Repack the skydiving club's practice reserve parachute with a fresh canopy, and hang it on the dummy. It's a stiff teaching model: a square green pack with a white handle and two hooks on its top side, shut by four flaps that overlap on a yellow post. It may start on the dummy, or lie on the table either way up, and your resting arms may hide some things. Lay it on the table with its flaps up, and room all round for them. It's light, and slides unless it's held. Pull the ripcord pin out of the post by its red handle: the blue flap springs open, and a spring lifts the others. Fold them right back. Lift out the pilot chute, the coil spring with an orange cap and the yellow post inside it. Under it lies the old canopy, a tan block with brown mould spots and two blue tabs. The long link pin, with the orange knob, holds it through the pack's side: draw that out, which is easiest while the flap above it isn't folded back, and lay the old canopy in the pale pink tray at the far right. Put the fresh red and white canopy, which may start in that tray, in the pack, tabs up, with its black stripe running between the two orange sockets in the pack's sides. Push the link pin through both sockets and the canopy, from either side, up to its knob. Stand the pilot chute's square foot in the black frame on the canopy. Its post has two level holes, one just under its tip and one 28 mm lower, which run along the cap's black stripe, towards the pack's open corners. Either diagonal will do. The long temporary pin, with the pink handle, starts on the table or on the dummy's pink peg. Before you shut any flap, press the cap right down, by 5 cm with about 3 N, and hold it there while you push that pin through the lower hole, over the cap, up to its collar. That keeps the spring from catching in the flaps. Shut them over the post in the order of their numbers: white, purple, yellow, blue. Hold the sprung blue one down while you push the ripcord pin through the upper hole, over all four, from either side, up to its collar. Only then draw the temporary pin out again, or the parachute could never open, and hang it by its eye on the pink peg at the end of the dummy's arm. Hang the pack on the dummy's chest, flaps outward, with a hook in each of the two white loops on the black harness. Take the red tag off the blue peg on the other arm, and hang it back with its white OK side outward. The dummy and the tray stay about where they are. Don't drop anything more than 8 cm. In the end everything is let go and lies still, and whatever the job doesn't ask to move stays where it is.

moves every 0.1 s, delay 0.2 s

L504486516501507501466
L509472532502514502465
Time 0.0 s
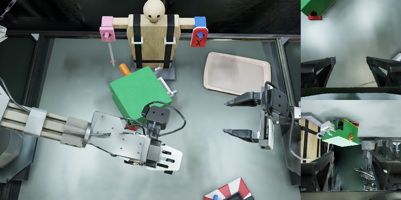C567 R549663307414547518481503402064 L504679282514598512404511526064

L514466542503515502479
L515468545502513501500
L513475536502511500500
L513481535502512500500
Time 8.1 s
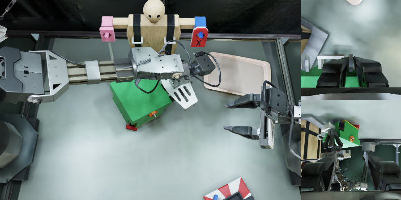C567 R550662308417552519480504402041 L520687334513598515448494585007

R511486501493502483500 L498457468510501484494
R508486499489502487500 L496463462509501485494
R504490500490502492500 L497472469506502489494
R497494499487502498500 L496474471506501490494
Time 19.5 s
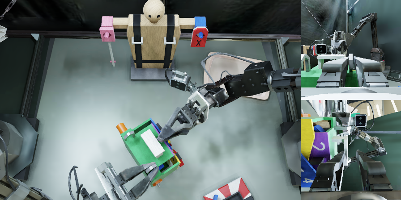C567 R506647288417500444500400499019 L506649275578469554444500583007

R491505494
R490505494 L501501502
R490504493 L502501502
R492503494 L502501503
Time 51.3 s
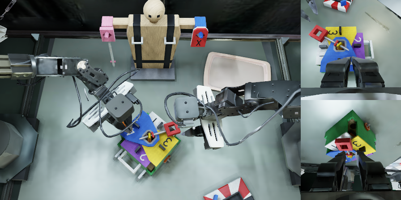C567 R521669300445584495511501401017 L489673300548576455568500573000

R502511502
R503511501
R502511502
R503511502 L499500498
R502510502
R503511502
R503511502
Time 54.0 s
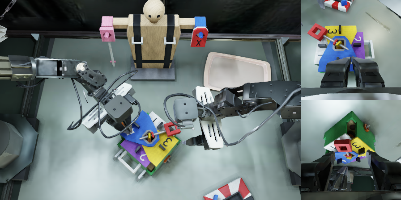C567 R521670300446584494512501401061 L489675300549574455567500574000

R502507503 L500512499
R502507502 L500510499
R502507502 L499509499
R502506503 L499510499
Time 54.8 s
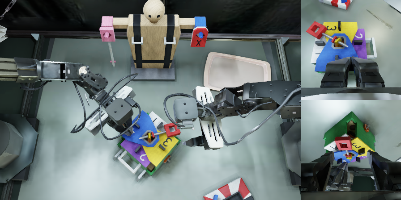C567 R522670300446584494512501401063 L489679300550574455567500574000

R502506503 L496511499500501503500
R502507502 L497511499500501503500
R502507503 L497511499500501503500
R502507503 L496511499500501503500
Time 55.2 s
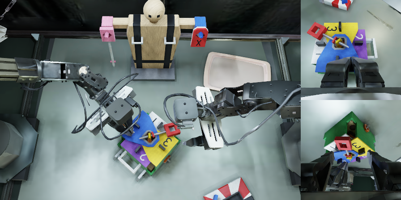C567 R522670300446584494512501401063 L489679300551573455567500574000

R501506502 L496510498500501503500
R502507503 L496510498500501503500
R502506503 L496511499500501503500
R501506503 L497510499500501503500
R502506502 L497510499500501503500
R502506502 L496511498500501503500
R501506502 L496511498500501503500
R502506502 L497510499
R502506502 L497510499500501503500
R502506502 L496511499500501503500
R502506503 L496511498500501503500
R502506503 L496510498500501503500
R502506502 L496511498500501503500
R501505501 L497511499500501503500
R501505501 L497510499500501503500
R501504501 L496511499500501503500
R502505501 L496510499
R502505501 L497510499
R501504501 L496511498500501503500
R497511502499499499500 L497510499
R494517502499498499500 L496511498500501503500
R492518503500498500500 L496511498500501503500
R495512503 L497510499500501503500
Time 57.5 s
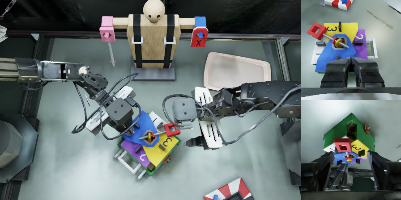C567 R521672300447585493514500401063 L489679300551573455567500574000

R494509503 L497511499500501503500
R495510501 L496511498500501503500
R495510501 L497510499500501503500
R494509501 L497510499500501503500
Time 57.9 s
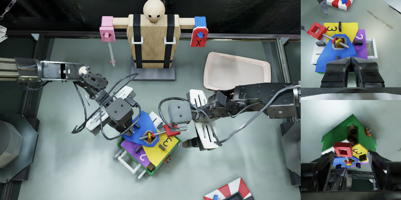C567 R519676301447585492515500401063 L489679300551573455567500574000

R494508500 L496510498500501503500
R493508500 L496510498500501503500
R494506500 L496510498500501503500
R495503500 L497511499500501503500
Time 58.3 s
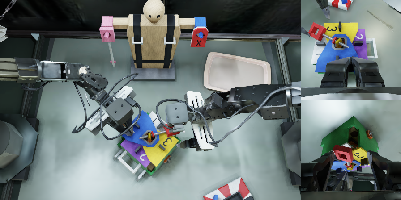C567 R518679301448585492515500401063 L489679300551573455567500574000

R497502499 L497510499500501503500
R497501499 L496510498500501503500
R497501499 L496510498500501503500
R498502499 L497510499500501503500
R498501499 L496511498500501503500
R498501499 L496511498500501503500
R498501499 L497510499500501503500
R498501499 L496511498500501503500
R498501499 L496511498500501503500
R498501499 L497510499500501503500
R498501499 L496511498500501503500
R499501499 L497510499500501503500
R499501499 L497510499500501503500
R499501499 L496510498500501503500
R499501499 L496510498500501503500
R499501499 L497510499500501503500
R499501499 L497511499500501503500
R499501499 L496511498500501503500
L496510498500501503500
L496510498500501503500
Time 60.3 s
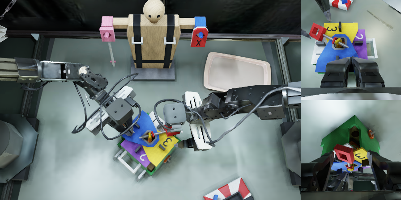C567 R517680301447585493514500401063 L489679300551573455567500574000

L496511498500501503500
R500501499499500500460 L496512498500501503500
R500501499500500500460 L496511498500501503500
R501501499500500499460 L496511499500501503500
R501501501500500499465 L496511499500501503500
R501501501500500499465 L496511499500501503500
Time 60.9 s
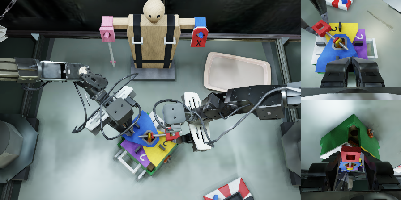C567 R517680301447584492515500401036 L489679300551573455567500574000

R502501501500500499465 L496511499500501503500
R502502501 L496511499500501503500
R501502501 L496510499500501503500
R501501502 L496511499500501503500
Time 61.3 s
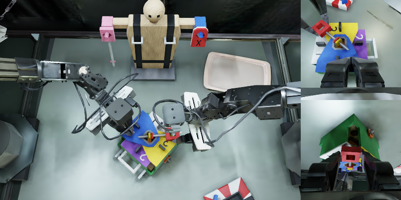C567 R516680301447585492515500401036 L489679300551573455567499574000

R502501501 L496510499500501503500
R501501501 L496511499500501503500
R501501501 L496511499500501503500
R501501501 L496511499500501503500
R501501501 L496510499500501503500
R502502501 L496511499500501503500
L496511499500501503500
L496510499500501503500
L496511499500501503500
R502502501 L496511499500501503500
L496511499500501503500
L496510499500501503500
L496511499500501503500
L496511499500501503500
L496511499500501503500
L496511499500501503500
L496510499500501503500
L496511499500501503500
L496511499500501503500
L496511499500501503500
L496510499500501503500
R508501501 L496511499500501503500
R514500502 L496511499500501503500
R520500503 L496510499500501503500
R521499504 L496510499500501503500
R521500504 L496511499500501503500
R521499503 L496511499500501503500
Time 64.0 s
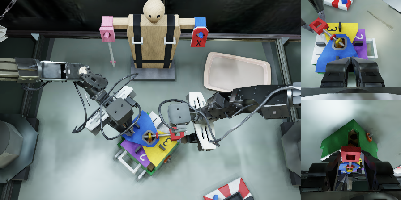C567 R521681301448585492515500401036 L489679300551573455567499574000

R521498504 L496511499500501503500
R520496503 L496511499500501503500
R512495503 L496511499500501503500
R509492502 L496510499500501503500
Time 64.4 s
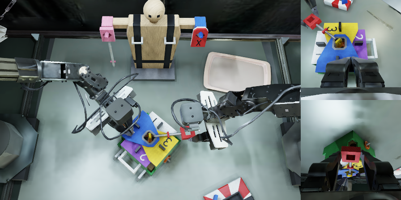C567 R529682302449586491515499401036 L489679300551573455567499574000

R507489502 L496510499500501503500
R508489503 L496511499500501503500
R507490503 L496511499500501503500
R506490503 L496511499500501503500
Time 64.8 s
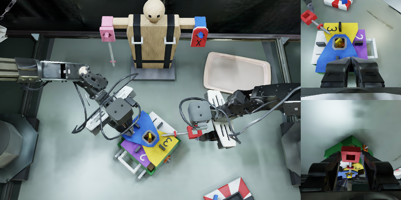C567 R533681302449586491515499401036 L489679300551573455567499574000

R506491502 L496511499500501503500
R505491502 L496510499500501503500
R504492501 L496510499500501503500
R501493502 L496511499500501503500
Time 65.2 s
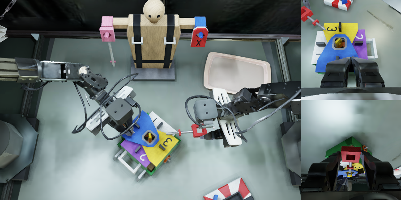C567 R536679303449586491515499401036 L489679300551573455567499574000

R499494501 L496511499500501503500
R499495501 L496511499500501503500
R498495501 L496511499500501503500
R498495502 L496511499500501504500
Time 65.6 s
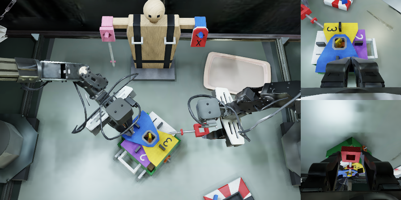C567 R537679303449586491515499401036 L489679300551573455567499574000

R498495501 L496510499500501503500
R498495502 L496510499500501503500
R498495501 L496510499500501503500
R498495501 L496511499500501503500
R498494501 L496511499500501503500
R498495501 L496511499500501503500
R498495501 L496510499500501503500
R497495501 L496510499500501503500
R497495501 L496511499500501503500
R497494501 L496511499500501503500
R497494501 L496511499500501503500
R497494501 L496511499500501503500
R497495501 L496511499500501503500
R497494501 L496510499500501503500
R497495501 L496511499500501503500
R497495501 L496511499500501503500
R497495501 L496510499500501503500
R498496501 L496510499500501503500
R498496501 L496511499500501503500
R497495501 L496511499500501503500
R512493504 L495506500500501503500
R527492506 L494500500500501503500
R530492507 L494499500500501503500
R525492496500509501490 L494493503
R520490485499516500490 L495486504
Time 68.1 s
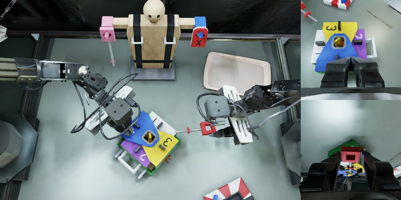C567 R543677304448585492516500401036 L488679300550574454567500574000

R512489475500518500490 L492481508
R508490473501517499490 L490477512
R504491474503516499490 L488476515
R502493475503517499490 L487476516
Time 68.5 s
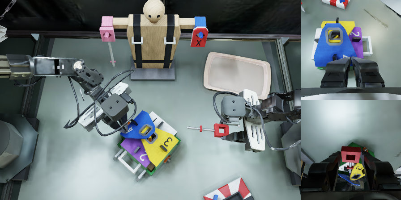C567 R550674300449586501492496400036 L485675302548575454568502574000

R498493475503517499490 L486479516
R494493475503517500490 L485480516
R490494475503517500490 L482483519
R488496474502517500490 L480486521
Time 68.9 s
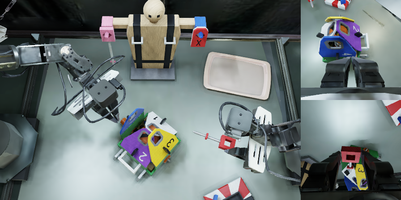C567 R552673291454587514465497406036 L479668307548575454568502574000

R484498474502518500490 L477492524
R481500474502518499490 L475496525
R480502473502518499490 L473498526
R480502473501519500490 L472501524
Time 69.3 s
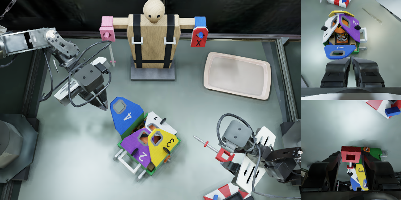C567 R549673283460588526443498418036 L472664315549574454567501574000

R480502472500519500490 L470506520498500500500
R481502472501519500490 L469510516497500499500
R479504471500520500490 L469518509494500495500
R478505471500520500490 L470524503491501493500
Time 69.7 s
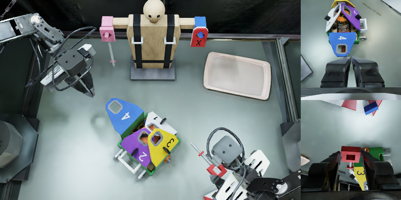C567 R543676274470589535424500435036 L462664324550573454567500574000

R474507471500520500490 L479529499489500492500
R472509471500520499490 L488530498488500491500
R470511471500520500490 L498530496488500491500
R468511472500519500490 L504529496488499491500
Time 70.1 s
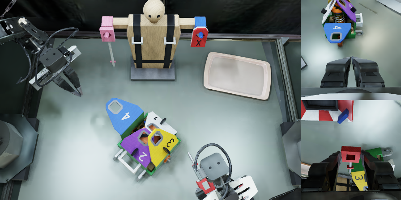C567 R536679265482589541409501458036 L453672326557565449568499573000

R477506479500513500490 L505521497491499494500
R476506481500512501490 L511519497491500494500
R472508479499514501490 L517521497491500494500
R474506482500513501490 L517519497493500495500
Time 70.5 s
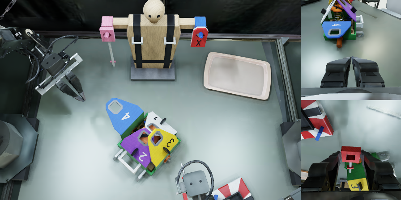C567 R527685258493589544403504478036 L454680326563552443567499574000

R473508483500514501490 L522516497494501495500
R471510484500515501490 L526515498494501494500
R472510486499514501490 L525514498495502495500
R481508492499509502490 L524513496495502496500
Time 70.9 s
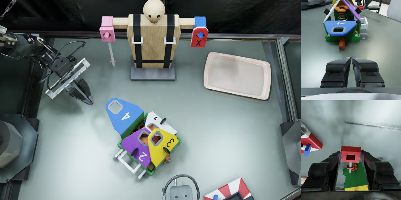C567 R519690251502590545400505494036 L460686325567543440566500575000

R488506495500505502490 L523512494496502497500
R492504497500503502490 L521510493497501497500
R493500498500502502490 L516507494498501498500
R494499499500501503490 L512506493
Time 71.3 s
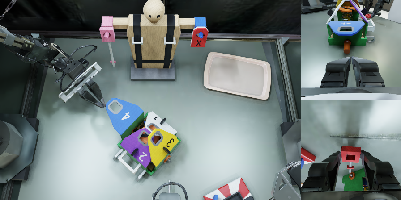C567 R514697248507590544400506503036 L468690325569537438567501575000

R495497499500501503490 L510505492
R495498500 L509505491
R496499501 L508505491
R496499501 L507505491
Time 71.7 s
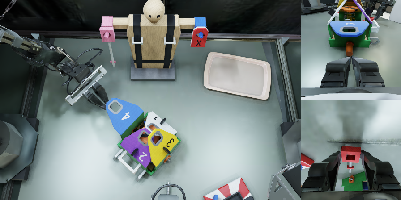C567 R513699247507590544400506504036 L472692323570536438566501575000

R496498501 L507505491
R497498502 L506505491
R497496502 L504503492
R497495502 L502502495
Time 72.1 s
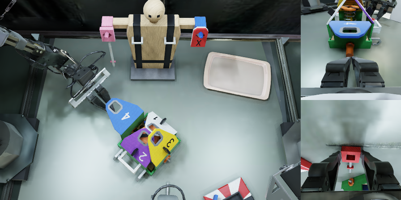C567 R513701247507590543400505504036 L474693322570536438566500575000

R498494502 L500502495
R498495502 L500502495
R498495502 L500502495
R498495502 L500502495
R498495502 L500502495
R498495502 L500502495
R498494502 L501501497
R498494502 L501500497
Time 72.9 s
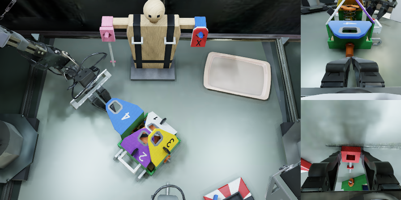C567 R513701247507590543400505505036 L475693321570536438566501575000

R498495502
R498495502
R498495502
R498495501
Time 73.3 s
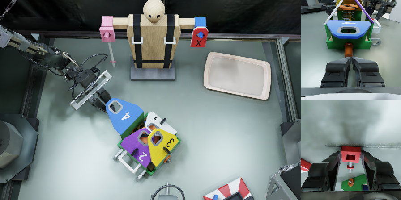C567 R513701247506590544400505505036 L475693320569536437567501574000

R498495501
R498495501
R498495501
R499495501
R499495501
R499496500
R499496500
R499496500
R499496500
R499496500
R499496500
R499496500499500501515 L500501500500500500540
R499496500499500501515 L500500500500500499540
R498496500499500501513 L500500501500500500540
R498496499 L500500501500500500523
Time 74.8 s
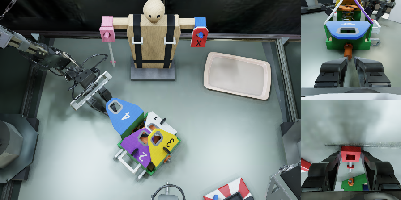C567 R513701247506590544400504505042 L475693320569536437567501574021

R499496499 L500500501500500500510
R499497500
R498496500
R499496500
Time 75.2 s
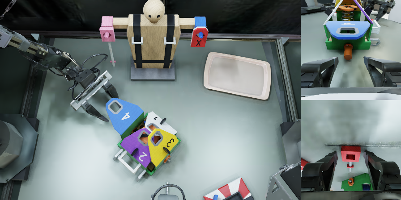C567 R513701247506590544400504505049 L475693320569535437568501574053

R499496499
R499496499
R499496500
R498482494
R497468487
R495466486
R495462492497496501500
R496458498496493500500
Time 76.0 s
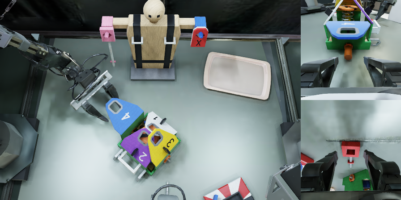C567 R512697247507589545400505507049 L475693320569535437568501574053

R494453502495492501500
R493454508494492501500 L502501499
R492455514494492500500 L504502498
R492456519494492500500 L506503497
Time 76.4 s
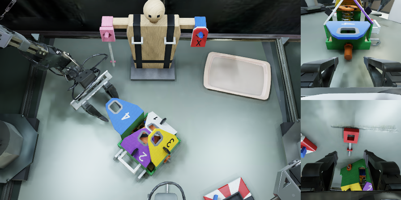C567 R512685247505590542400506499049 L475693320569535437567501574053

R494468514495494500500 L505503496
R494468514495493501500 L505503496
R494466516494491500500 L505503496
R494461520494490500500 L506503495
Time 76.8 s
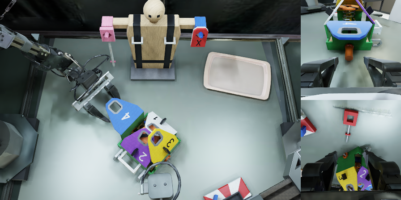C567 R510673253503593538401508490049 L477694320569535437567501574053

R494470517495493500500 L504502496
R493471519494492501500 L505502495
R492471522493489500500 L506503495
R491468525492487500500 L506504494
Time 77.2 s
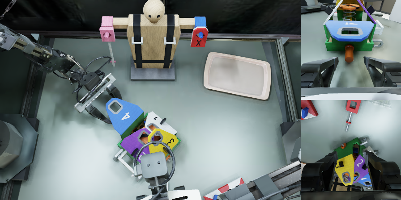C567 R509664260502594533403509479049 L478695318569535437567502574053

R490470531492487500500 L506504493
R490471532491486500500 L507504494
R491474527492488500500 L506503494
R490478529492487500500 L506503494
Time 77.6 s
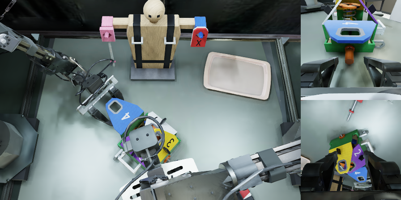C567 R507656270500597525408510463049 L480696317569535437567502574053

R489481531491484500500 L507504493
R491483526492488501500 L506503494
R490492529492488501500 L506503494
R490499527492486500500 L506504494
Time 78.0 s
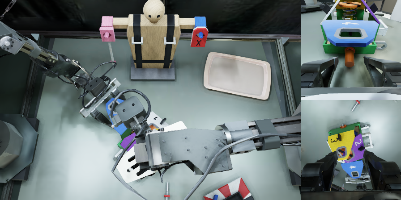C567 R504651282500599516416509447049 L482697315569535437567502574053

R490502524492487500500 L506503494
R490507521494491500500 L504502495
R491510516495492500500 L502501497
R492511511495493500500
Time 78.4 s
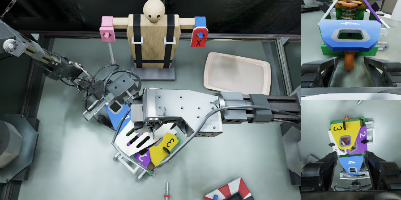C567 R503650292499600508424505435049 L484698313569535437567502574053

R493508508496494501500
R493508507497495500500
R494508505497495500500
R494507504497496500500
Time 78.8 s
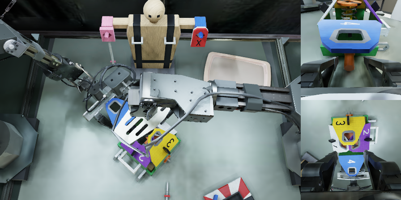C567 R501653297500600503429502429049 L484698313569535437567501574053

R494506505497496501500
R494506506497496501500
R494504504498496501500
R495504501
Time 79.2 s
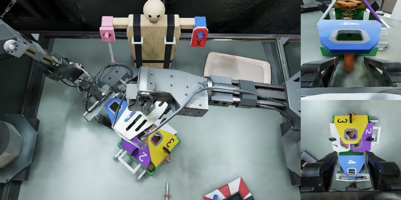C567 R501655299501600501432501426049 L484698313569536437567501574053

R495502499
R495501498
R495501498
R495501497
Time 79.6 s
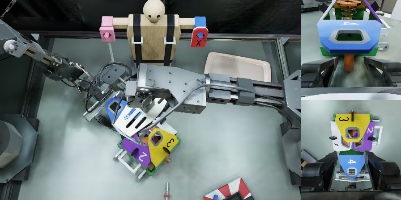C567 R501656300501600501434501425049 L484698313569536437567501574053

R495502498
R496501498
R496501498
R496501498
R496501498
R496501498
R496501499
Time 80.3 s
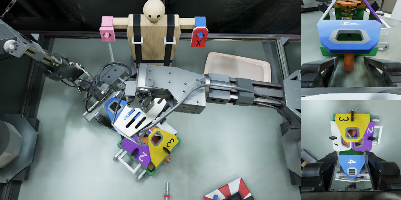C567 R501656300501600500434501425049 L484698313569536437567501574053

R497500499
hold
hold
L500500499500500500460
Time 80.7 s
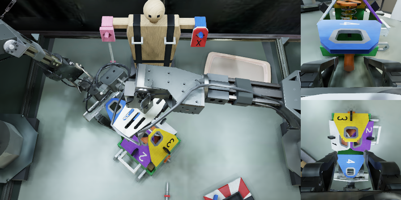C567 R500656300500600500434500425049 L484698313569536437567501574053

L500500500500500500460
L500500500500500500460
L500500500500500500479
L499500500500500500480
